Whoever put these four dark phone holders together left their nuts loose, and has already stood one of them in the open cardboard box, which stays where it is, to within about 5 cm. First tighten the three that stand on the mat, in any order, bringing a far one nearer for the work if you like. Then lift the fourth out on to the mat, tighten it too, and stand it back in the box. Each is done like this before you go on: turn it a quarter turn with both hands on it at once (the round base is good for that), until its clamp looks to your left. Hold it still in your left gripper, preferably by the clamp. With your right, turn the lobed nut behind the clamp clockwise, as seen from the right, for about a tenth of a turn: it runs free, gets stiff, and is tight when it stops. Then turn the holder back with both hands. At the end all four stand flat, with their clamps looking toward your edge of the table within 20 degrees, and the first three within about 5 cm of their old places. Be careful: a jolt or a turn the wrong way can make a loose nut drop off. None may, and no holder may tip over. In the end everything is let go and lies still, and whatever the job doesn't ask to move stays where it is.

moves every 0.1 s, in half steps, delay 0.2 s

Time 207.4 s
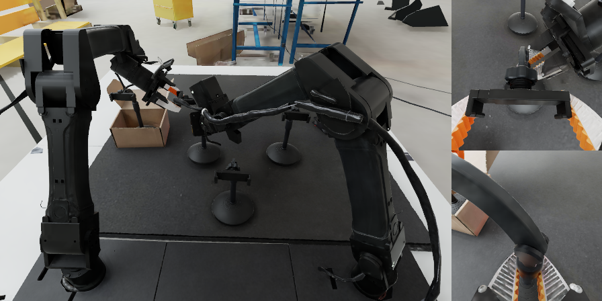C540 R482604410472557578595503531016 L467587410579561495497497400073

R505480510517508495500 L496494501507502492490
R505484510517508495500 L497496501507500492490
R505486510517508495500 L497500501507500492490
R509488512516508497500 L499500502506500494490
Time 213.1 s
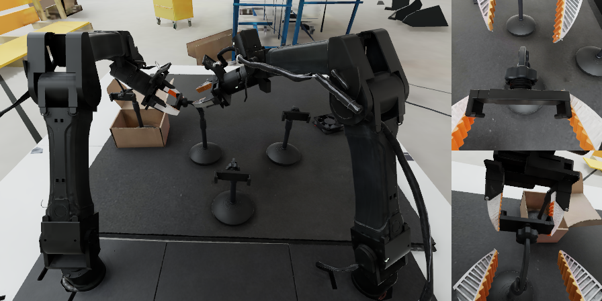C540 R478581409413547517509480598058 L466590410581558495493501400073

R496506494497494503500
R499502497
hold
hold
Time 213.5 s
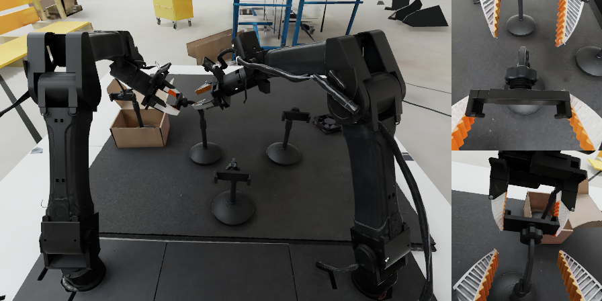C540 R478582408412546514506481598058 L466590410581558495493501400073

hold
hold
hold
R488506504 L500500500
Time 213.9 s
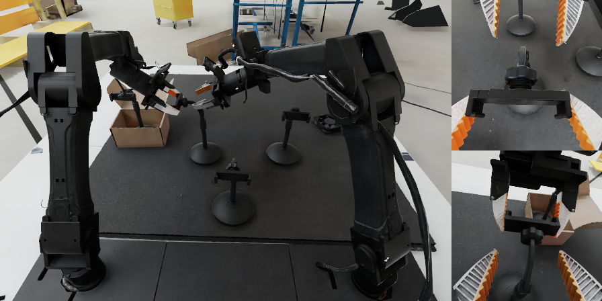C540 R478582408412545513505482598058 L466590410581558495493501400073

R476512508 L500498500
R466516511501504498500
R464518511
R463512508503506499500
R466504513504508501500
R472500518506508502500
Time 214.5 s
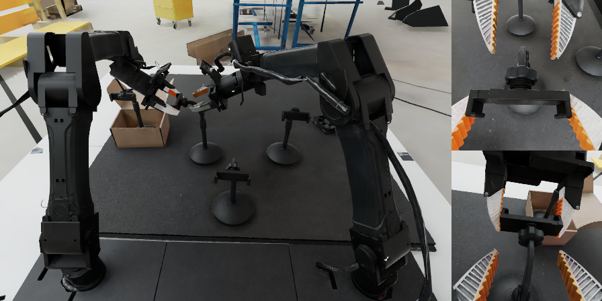C540 R475585409412546512504483598058 L466590410581558495493501400073

R474500518506510500500
R479498516506508500500
R483496513506508500474
R487494512506508500473
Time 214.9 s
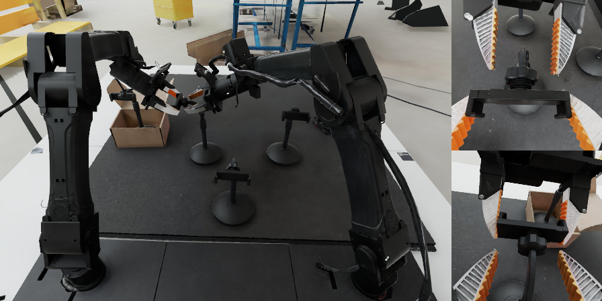C540 R472587409412546512505484599058 L466590410581558495493501400073

R489494513506508500485
R490494511504506499500
R490494511504506501500
R490496509504506501500
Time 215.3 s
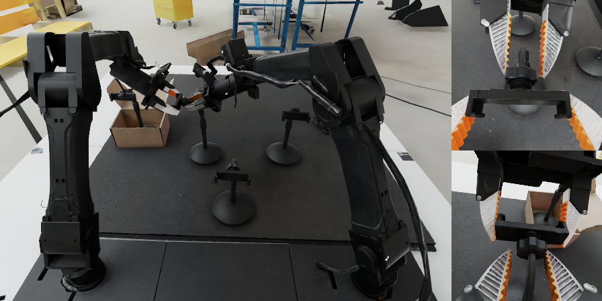C540 R471587410412546513506483598032 L466590410581558495493501400073

R494498504502504501494
R499502504502502501494
R501504503
R503502503
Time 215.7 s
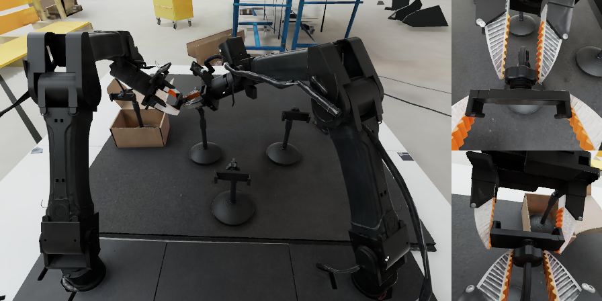C540 R470586410412546515508482598029 L466590410581558495493500400073

R503504503
R503504503
R503504503503502499487
R503504503501502498487
R504504501500500500488
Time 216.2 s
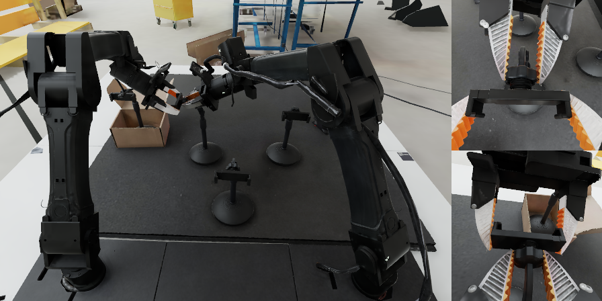C540 R469586410412546515508482598027 L466590411581558495494500400073

R504502501500500500488
R502502501500500500488
R501502498492500499490
R501504498483500500490
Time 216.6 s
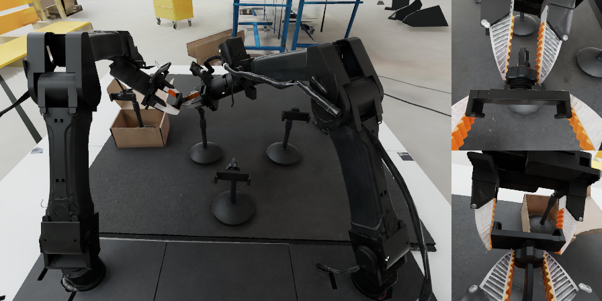C540 R469586411412545516508481598027 L466590411582558495494500400073

R501502498470500500490
R499502496459498502490
R499502496450498503490
R500504494448500503490 L501498496
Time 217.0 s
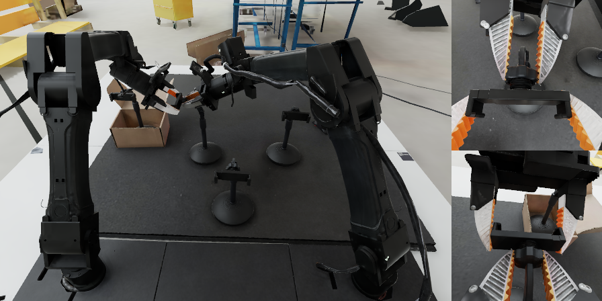C540 R469586411412546513508486599027 L466590411582558496495500400073

R503502492446500502490 L502498494
R503502492446500502490 L504498495
R503502492446500504490 L504498495
R503502491446500504490 L505498493
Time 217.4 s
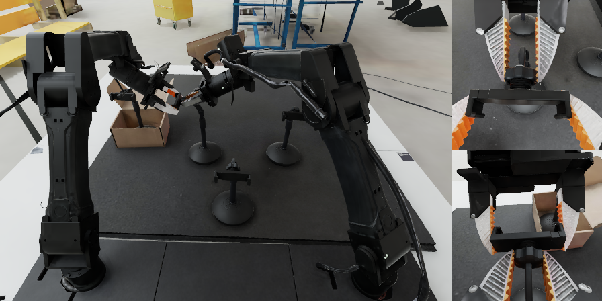C540 R469586411411546503508508599027 L465590411582558496495500400073

R504502489444500503490 L505498493
R507502487444500503490 L505498493
R507500486444500501490 L505498493
R508500484448500503490 L505498493
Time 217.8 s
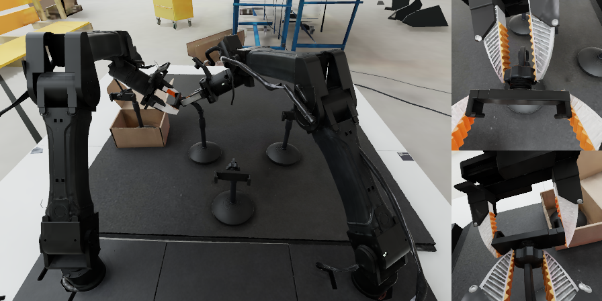C540 R469586411410544494508529595027 L465590411582558496495500400073

R509500482450500503490 L505498493
R509500480453500502490 L505498493
R512500479453498502490 L505498493
R513498477450498503490 L505498493
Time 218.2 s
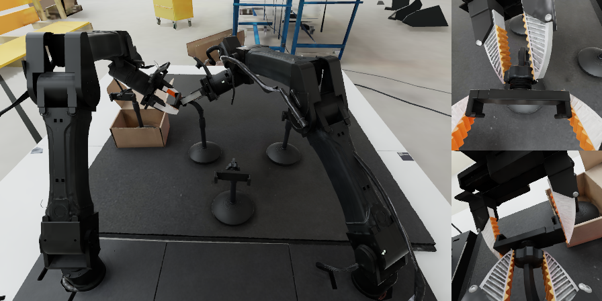C540 R469586411410542488508543590026 L465590411582558496496500400073

R512498479456498503490 L505498493
R511498476459500502490 L505498491
R511498476461500501490 L505498491
R511500476461500501490 L505500491
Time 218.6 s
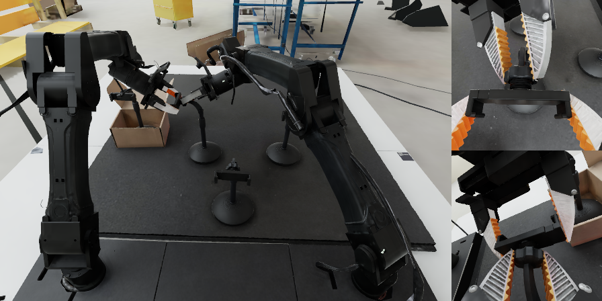C540 R469586411410540485507548588027 L465590411582558497496500400073

R511500476461500501490 L505500491
R513498477461500501490 L505500491
R510498478463500502490 L505500491
R510498478466500501490 L505498491
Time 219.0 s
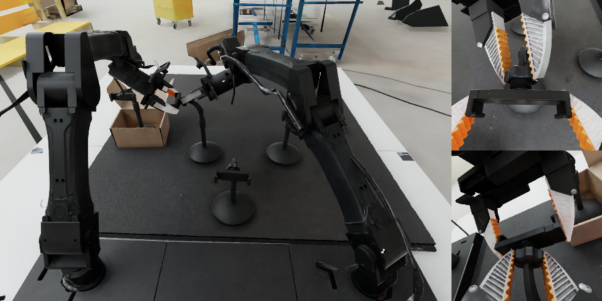C540 R469586411409540485507549587027 L465590411582558497496499400073

R510498478470500500490 L505498491
R509498480477498498490 L505500491
R507498479484498498490 L503500492
R506500483486498497490 L502500494
